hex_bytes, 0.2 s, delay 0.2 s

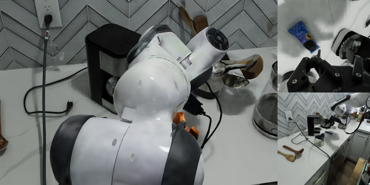R 75 763 824, -34 87 36, -86 -44 24, 73. Camera 879, 1 68 74, 100 -1 0

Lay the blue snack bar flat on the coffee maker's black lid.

85D7687E78C17DA67D00B
